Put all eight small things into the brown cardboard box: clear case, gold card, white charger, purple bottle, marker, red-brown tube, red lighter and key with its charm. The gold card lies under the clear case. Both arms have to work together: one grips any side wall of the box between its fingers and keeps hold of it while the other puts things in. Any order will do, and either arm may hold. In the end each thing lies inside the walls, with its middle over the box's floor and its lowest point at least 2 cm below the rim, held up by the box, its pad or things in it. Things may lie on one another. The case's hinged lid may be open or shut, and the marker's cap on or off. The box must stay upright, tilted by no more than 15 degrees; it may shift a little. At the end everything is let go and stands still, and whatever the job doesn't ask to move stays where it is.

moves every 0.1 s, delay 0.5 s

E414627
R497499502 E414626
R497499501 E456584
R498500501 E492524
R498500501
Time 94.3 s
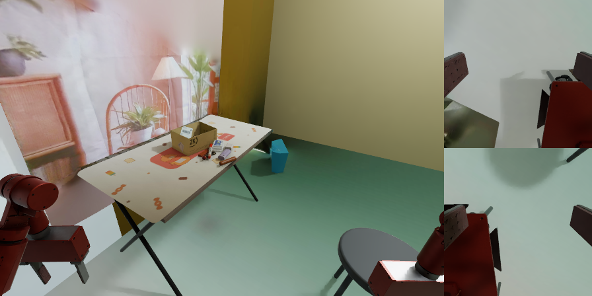C526 R599648317496600500600504498094e629620282 L395644339499600501600501502094e392619296 E498529

R498499500
R497497503501500500460 L505496502501502499460
R495496506502500500460 L510493503501504498460
R494495507502500500460 L511492504501505498465
R494494506502500500478e503491508 L511492504501505498483
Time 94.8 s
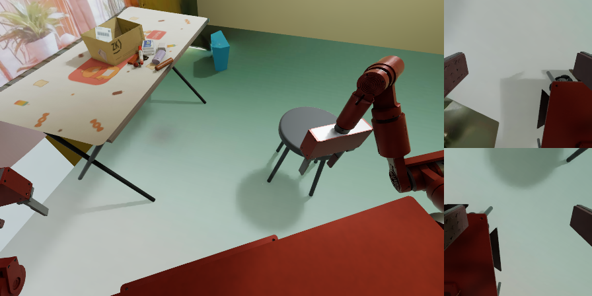C552 R575640340496600499596504528094e615611315 L374636300499600501595501532094e384610258 E483551

R495494506502500500490e505490509 L511492504501505497492
R497495506 L509493504501504498500
R496496506502500500500 L510493504501504498500
R495495506 L511492504501505498500
R494495507 L511492504501505497500e497495504
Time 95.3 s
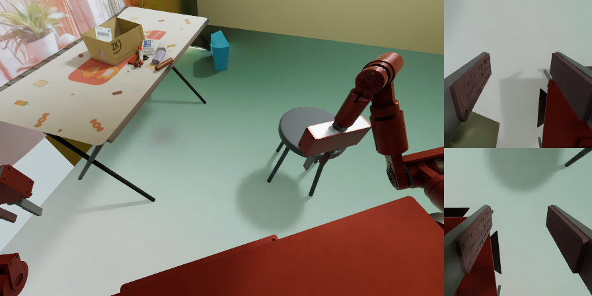C552 R573638342496600502596503528046e614610316 L378633301501600502596498527050e385609259 E483551

R494495507501500501500e503491508 L511492504501505497500e496495503
R494494506e505490507 L511492504502505498500
R497495506 L510493503502504498500
R496495506501499500500 L510493503501504498500
R495495506 L511492504501504498500
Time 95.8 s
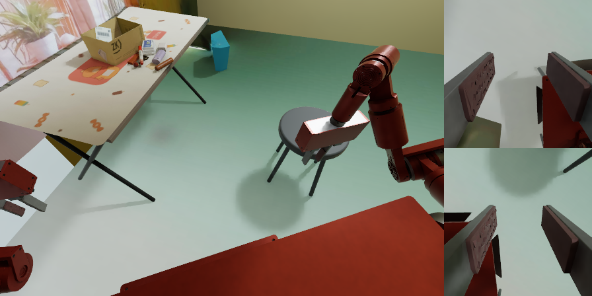C552 R571636345496600504596502528040e614607320 L383629303506600503598493518045e387607262 E483551

R494495506501500501500 L511492504502505498500e495495503
R494495506 L511492504502505498500e492495502
R495494506 L510492504501505498500
R496495506501500500500 L509493503501504498500
R495495506 L510493503502504498500
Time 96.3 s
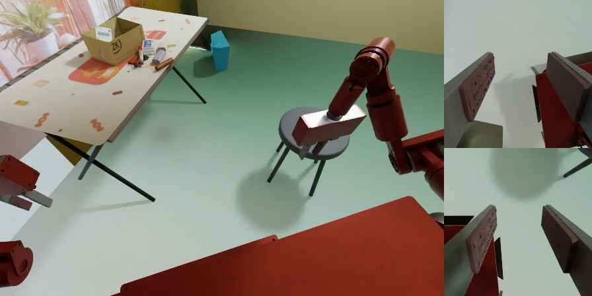C552 R569633348495600506596503528040e614603323 L389625305511599506599489510045e387605265 E483551

R495495506 L511492504502504498500e493495502
R494495506 L511491504502505498500e490493501
R494495506501499501500 L510492504502505498500
R495494506 L511492504502505498500
R496495505 L510493504501504498500
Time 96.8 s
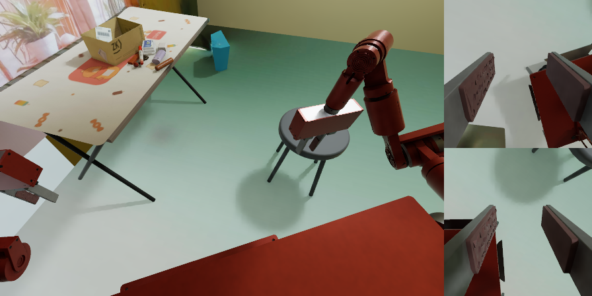C552 R566630351495600507596503528040e611601325 L394621306515599507599485502045e387602267 E483551

R495495506 L510493504501504498500e487493500
R494495506 L511492504502504498500e482492498
R494495506 L510492503502505498500
R495495507 L510492503502505498500
R495494507 L511492504502505498500
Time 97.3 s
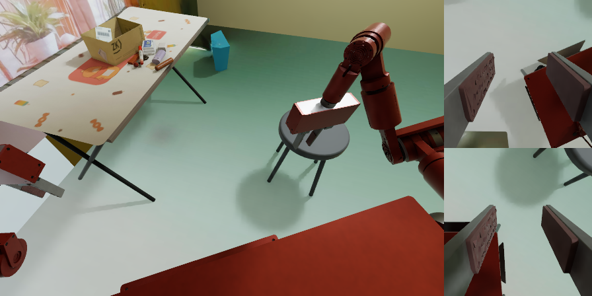C552 R564628354494600508596504528040e609599328 L400617308519598509598481493045e386600268 E483551

R495495505501500500500 L510493503502504499500e485491499
R495495505 L510493503502504499500e480490497
R495495506 L509493503502504498500
R494495506 L511492504503504498500
R494494506 L511492504503505498500
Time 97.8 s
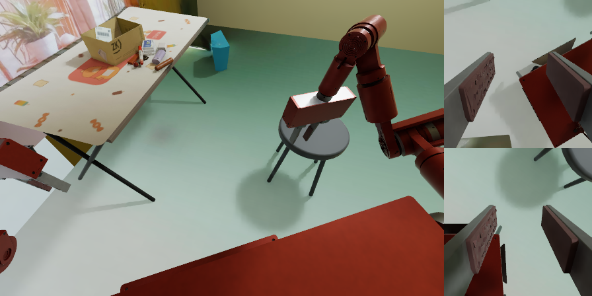C552 R562625357494600508596504528040e606596330 L406613310524597510596478484045e382597269 E483551

R495494507 L511492504502505498500e491491501
R496495506 L509493504502504498500e488490500
R495496505e490499501 L508493503502504499500
R494495506e488499501 L510492503502504499500
R494494506 L512491504503504498500
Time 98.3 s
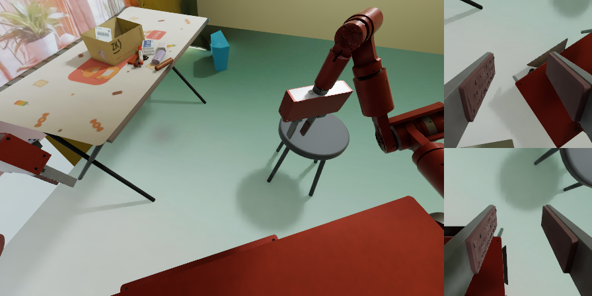C552 R559623360494599508596504528040e604594332 L411609312528595512594476476045e378593270 E483551

R495494506 L512492504503504498500
R495495506 L511492504502505498500e497493503
R495496505 L509493503502504498500e496493502
R495495505 L509493503502503499500
R495494506 L511493504503504499500
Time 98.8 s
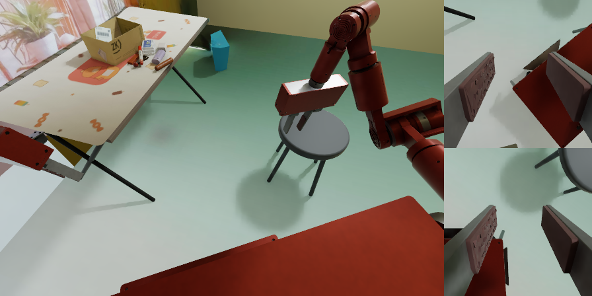C552 R557620364494599509596504528040e600592334 L417605314532594514591474468045e377590271 E483551

R495494506e485499501 L512491504503505498500
R494494506 L511492504503505498500
R494494506 L511492504503504498500
R495495505 L510493503502503498500
R495495504499502500500 L510493503502504499500
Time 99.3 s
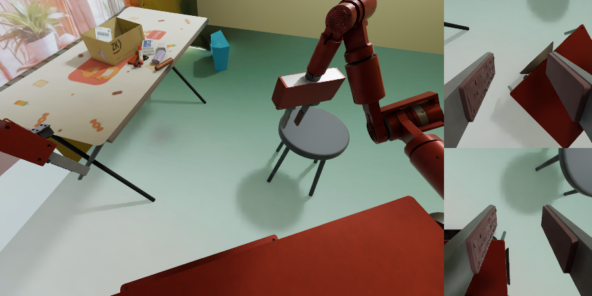C552 R554617367494599508596504528040e597589335 L422601316536592516588473460045e378587273 E483551

R495494504499504500500 L511492504503504499500
R495493505500505500500 L511491504503504498500
R495493505500505500500 L511492504503505498500
R495494505499504501500 L511492504503504498500
R495495504499503501500 L510493503503503499500
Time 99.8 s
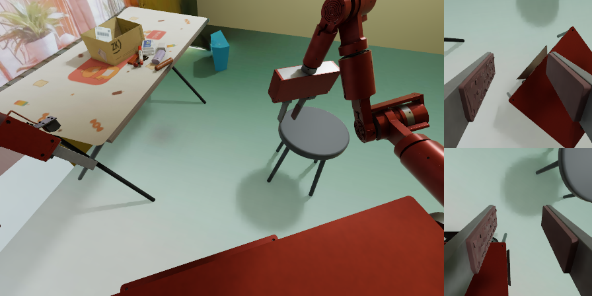C552 R552615370494599508596503528040e589588335 L428597317540590517583472452045e380586275 E483551

R493488507499508500500 L518487506505507498500
R490481510499512500500 L528480510508511496500
R489476510499513500500 L532476511509511495500
R491476507500513502500 L532476510509511495500
R494484504498507500500 L518485506505506497500
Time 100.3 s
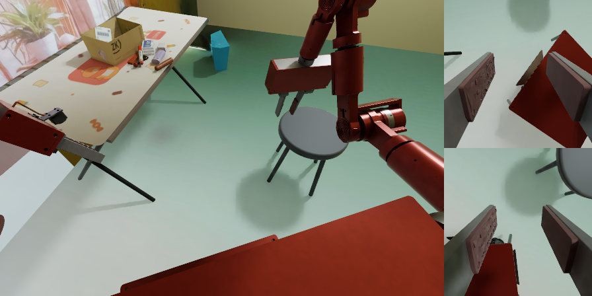C552 R550611373494600508598504520040e577586334 L434593319544588519579472445045e383583277 E483551

R496482504497507499500e491474496 L518485506505506498500
R496477504500511501500e492473496 L527480509509509497500
R496483503498507500500 L519485506506506498500
R497481504497507499500 L518486506505505498500
R498476502500511501500 L526480509509508496500
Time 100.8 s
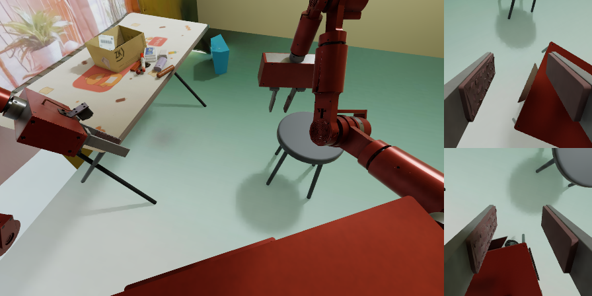C552 R543612378495600507600505500040e558585330 L445593325554581522565477428045e385587278 E483551

R498482502498507499500 L518485505506506497500
R499481502497508499500 L518486505506505498500e500484494
R500475500499512500500 L527480509509508497500e502480497
R499482501498507499500 L518485506506506498500
R499482501497507499500 L518485506507505498500
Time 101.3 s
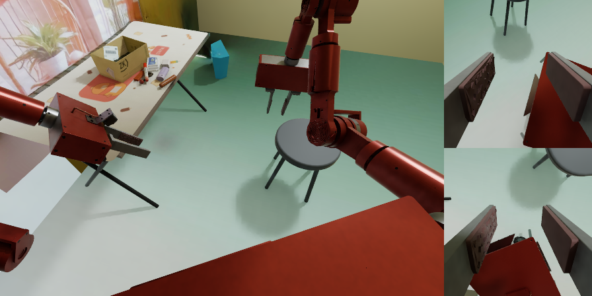C552 R542614384496600505598505483040e557582333 L456595333560576525554484418045e389592280 E483551

R499475500498511499500 L526480509510507497500
R500472499500513500500 L531476510511508497500
R500481500498507499500 L518485506506505498500e499481496
R499481501497507499500 L519485506507505498500e497480496
R500486501499505500500 L513489504505504499500
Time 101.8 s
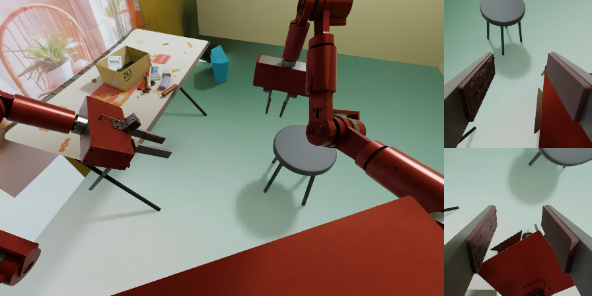C552 R541617380497600503595504468040e556583328 L467601331567569528544493411045e391597272 E483551

R500493501 L505495501
hold
hold
hold
hold
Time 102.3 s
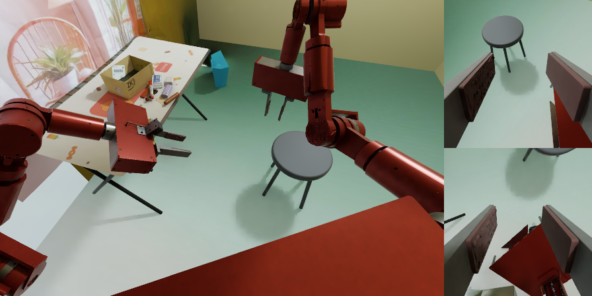C552 R541622381499600502587502451040e555586329 L478606337573562529532506406045e392604273 E483551

B504498504
B509496507
B513494510
B516492512
B517491513
B517491513
B517491513
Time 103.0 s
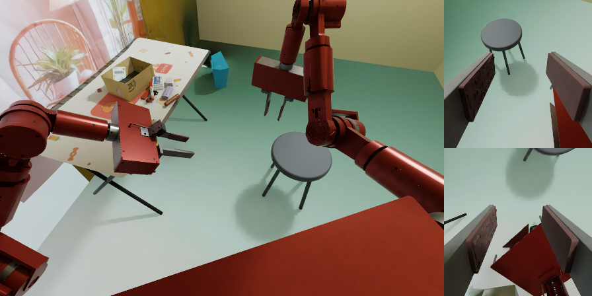C552 R543618380498600501588502452040e557582329 L481604335573562529533506406045e395600271 E483551

B517492513
B517492513
B517492512
B517492512
B517491512
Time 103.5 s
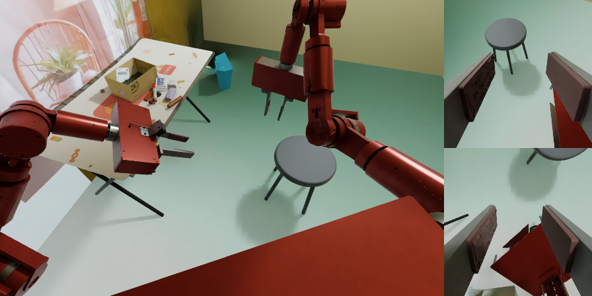C552 R543622382498600501588502452040e558585330 L481607336573562529533506406045e396604272 E483551

B517491513
B517491513
B517492513
B517492513
B517492513
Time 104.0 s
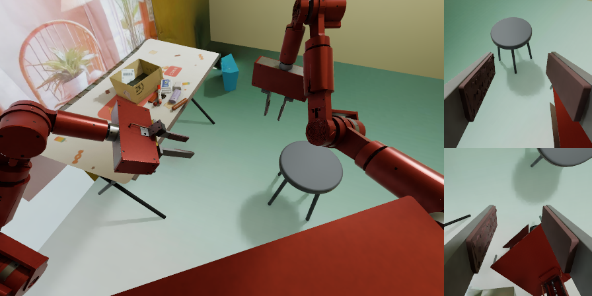C552 R543620381498600502587502451040e557583329 L480605336573562529532506405045e395602272 E483551

B517491513
B517491513
B517491513
B517491513
B517492513
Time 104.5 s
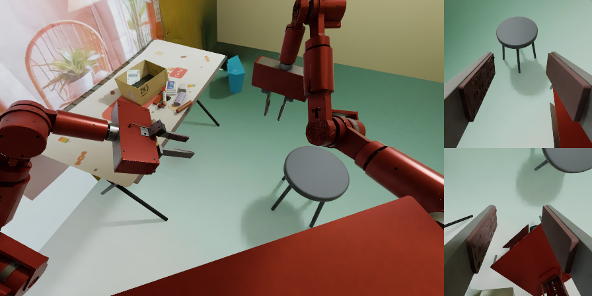C551 R540620381498600502588502452040e555583329 L478605336573562529532506406045e393602272 E483551

B517492513
B517492513
B517491513
B517491513
B517491513
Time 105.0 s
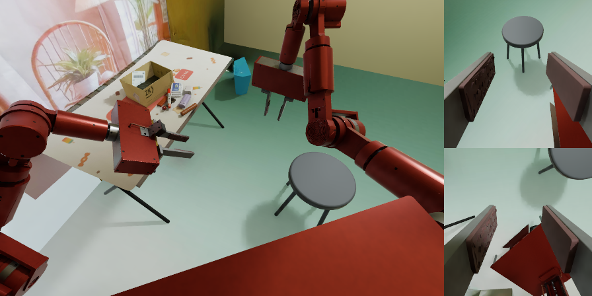C552 R542622379498600502587502451040e557585327 L480607334573562529532506406045e394604270 E483551

B517491512
B517492512
B517492512
B517492513
B517491513
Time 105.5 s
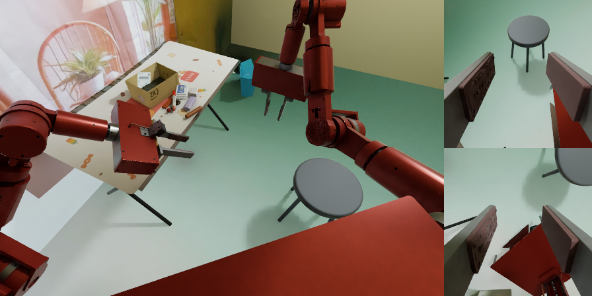C552 R540618380498600502588502452040e555582329 L478604335573562529532506406045e393600271 E483551

B517491513
B517491513
B517491513
B517492513
B517492513
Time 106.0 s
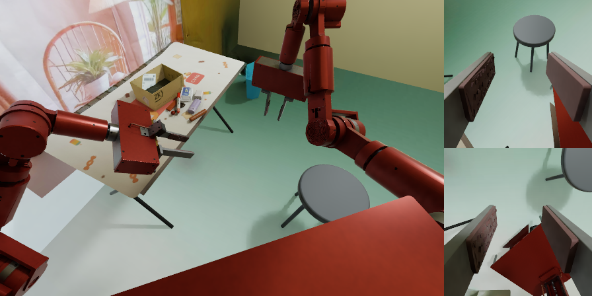C552 R539621381498600501588502452040e555584329 L478606336573562530533506406045e393603271 E483551

B517492513
B517491513
B517491512
B517491512
B517491513
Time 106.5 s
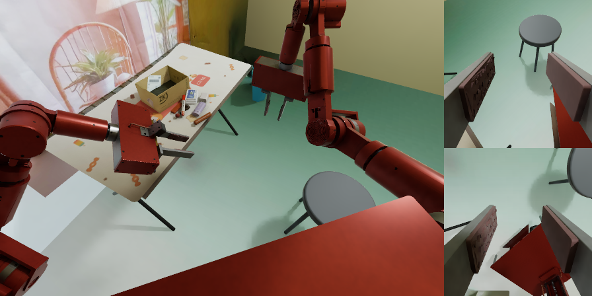C552 R541620376498600501588502452040e556583324 L479605330573562530533506406045e394602265 E483551

B517491513
B517491513
B517491513
B517492513
B517492513
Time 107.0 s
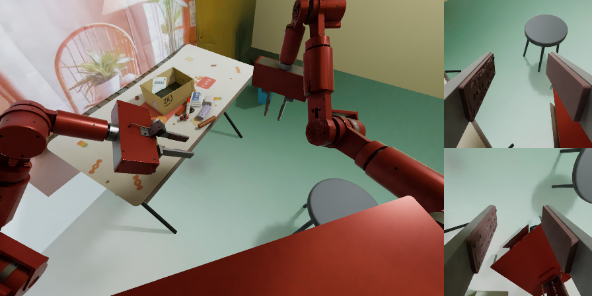C551 R539621382498600501589502454040e556584330 L479606335572562531535506406045e395602269 E483552

B517492513
B517491512
B517491512
B517491513
B517491513
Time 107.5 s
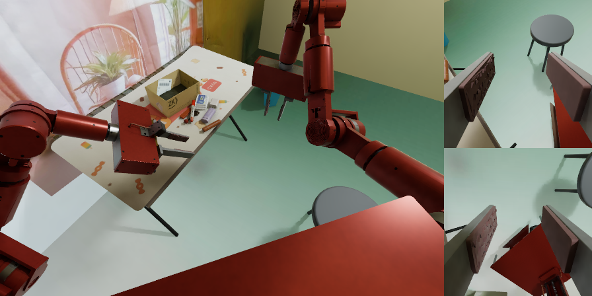C552 R539623380498600501588502452040e554586328 L477608334573562530533506406045e393605269 E483552

B516491513
B516491513
B516492513
B517492513
B517492513
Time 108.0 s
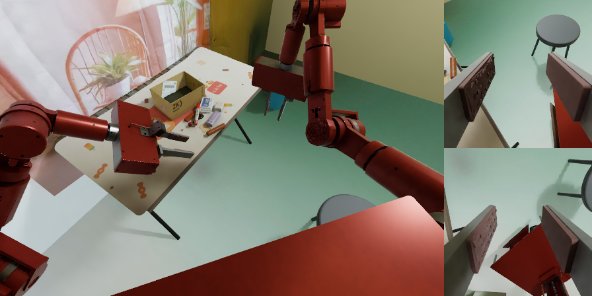C551 R542624383498600501588502452040e557587331 L480609337573562530533506406045e396606272 E483552

B517491512
B517491512
B517491513
B517491513
B517491513
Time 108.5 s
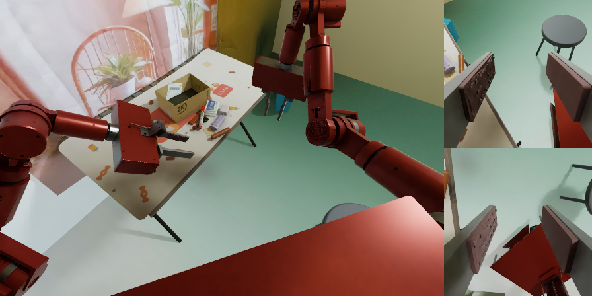C552 R536619381498600502587502451040e551583330 L474605337573562529532506405045e388601273 E483552

B517491513
B517491513
B517491513
B516492513
B516492512
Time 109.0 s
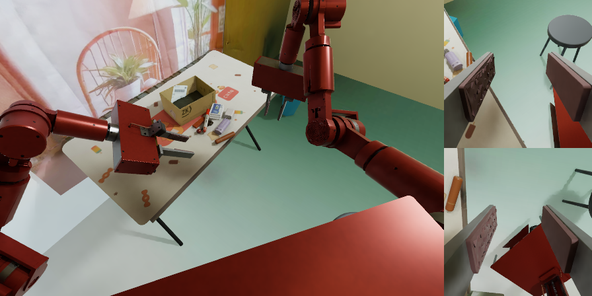C552 R542618382498600502588502452040e557582331 L480604337573562529533506406045e395600272 E483552

B516492512
B517491512
B517491513
B517491513
B517491513
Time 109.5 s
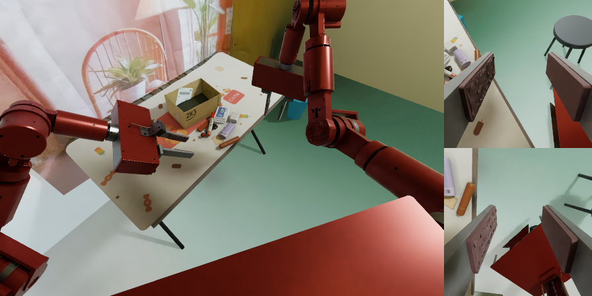C551 R541619386498600501588502452040e556582334 L479604340573562530533506406045e395601275 E483552

B517491513
B517491513
B517491513
B516491513
B516491513
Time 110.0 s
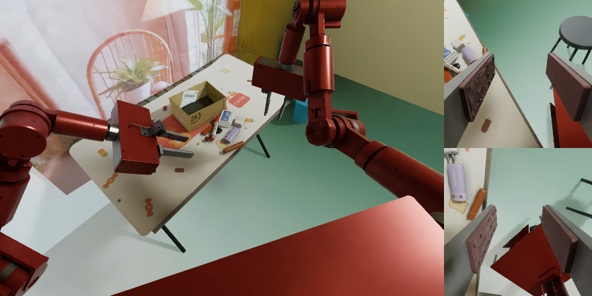C551 R544621383498600502587502452040e558584331 L482606337573562529532506406045e396602273 E483552

B516492512
B517492513
B517492513
B517492513
B517492513
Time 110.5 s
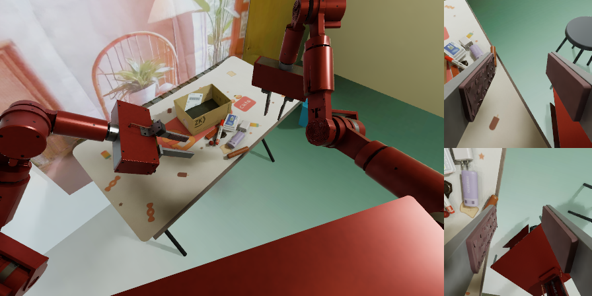C552 R541620381498600502588502452040e556584329 L479606335573562529533506406045e394602270 E483552

B517492513
B517492512
B517492512
B517492513
B517492513
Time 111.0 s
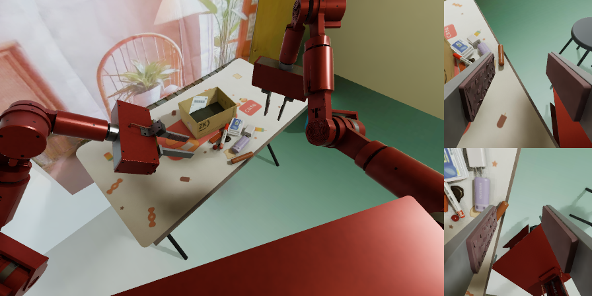C552 R540621381498600501588502452040e555585329 L478607335573562530533506406045e393603270 E483552

B518492513
B518493513
B518493513
B517493513
B517492512
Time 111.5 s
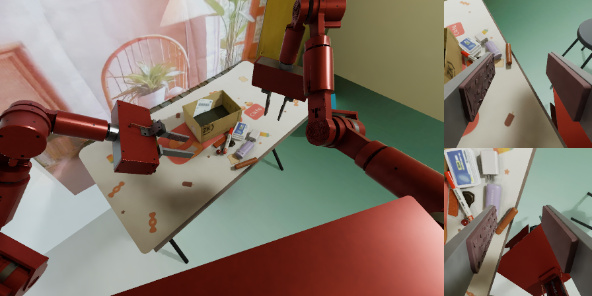C552 R543623380498600501588502453040e558586328 L481608334573562530534506406045e397604269 E483552

B517492513
B517492513
B518492513
B517492513
B517492513
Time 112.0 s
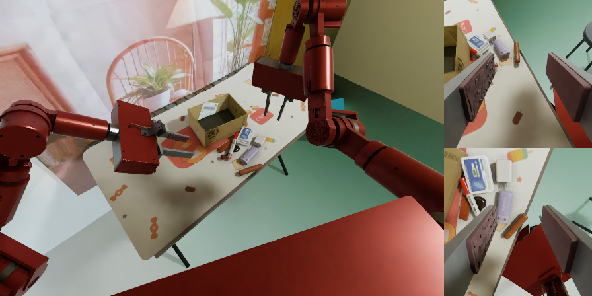C551 R541616379498600502588502452040e556580328 L479602334573562529533506406045e394598269 E483552

B517492513
B517493513
B518493512
B518493513
B518492513
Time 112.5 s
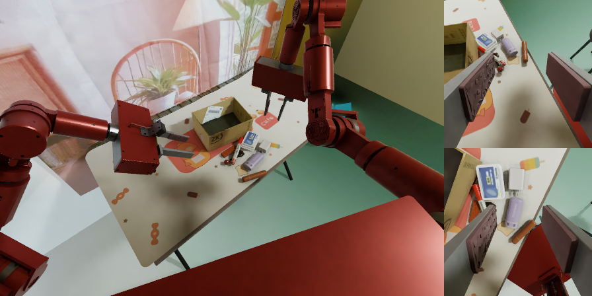C552 R542622380498600501588502452040e557585328 L480607335573562530533506406045e395603269 E483552

B517492513
B517492513
B517492512
B517492512
B517492513
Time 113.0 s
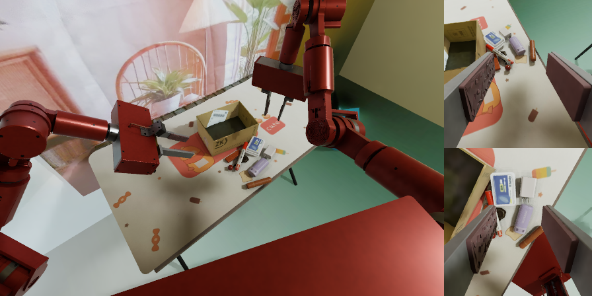C552 R538623377498600502588502452040e553586325 L476608332573562529533506406045e390604268 E483552

B517492513
B518492513
B518492513
B518492513
B517493513
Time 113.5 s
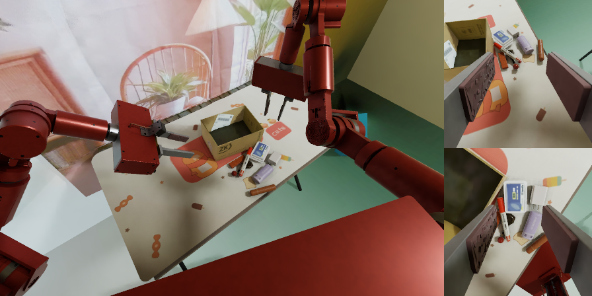C551 R542622383498600502588502452040e557585331 L480607337573562529532506406045e395603273 E483552

B517493513
B517493513
B517492512
B517492512
B517492513
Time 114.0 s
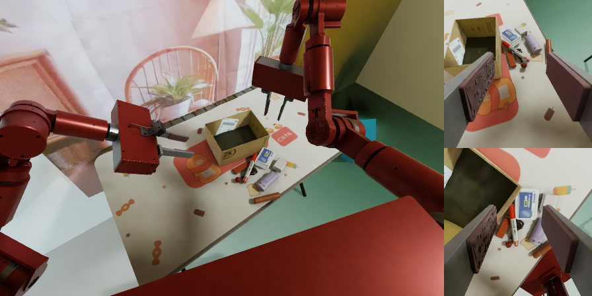C552 R545625381498600502588502452040e560589330 L483611336573562529533506406045e398607271 E483552

B517492513
B518492513
B518492513
B513494509
B508496505
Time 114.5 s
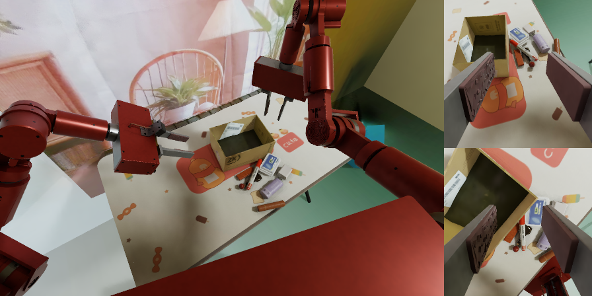C552 R540623380498600502587502450040e554586328 L477608336574562528531506405045e391604273 E483552

hold
hold
hold
hold
L503501501e501500500
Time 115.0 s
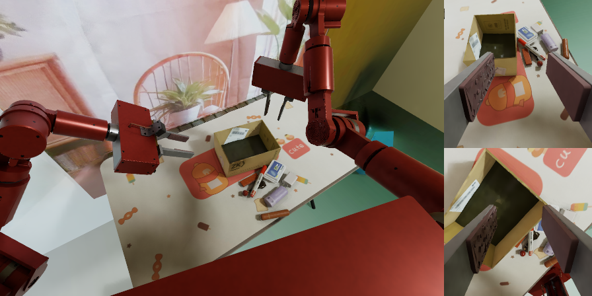C552 R542624381498600502587502452040e556587328 L479609336573562529532506406045e394606271 E483552

L510505505499500499500e506500501
L520512510498500497500e511500502
L530518514498501497500e516499504
L537524517498501497500e522497506
L542528518498501497500e525496506
L543533518e527495506
L542537517499499499500e528494505
